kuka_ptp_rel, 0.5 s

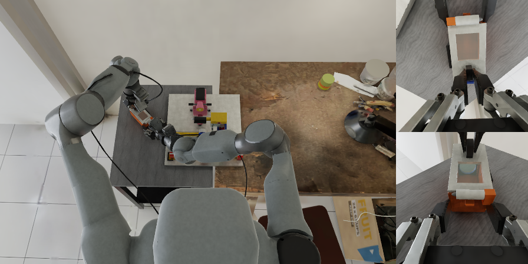R joints -165 -89 84 73 102 13 27, 572 252 18, 62 59 -51, 69 -72 0, 52. L joints -46 -70 125 -59 -28 -25 49, 617 294 70, 7 9 -99, -69 72 1, 10. Camera -7 4 1229, 40 2 -91, 1 -100 -1

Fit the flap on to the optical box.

R: PTP_REL {A1 0.01, A2 0.00, A3 -0.01, A4 -0.09, A5 0.00, A6 0.00, A7 0.05}
R: GRIP(10.9)
L: PTP_REL {A1 6.22, A2 1.13, A3 -6.11, A4 10.58, A5 -2.46, A6 -8.96, A7 7.17}
L: GRIP(0.0)
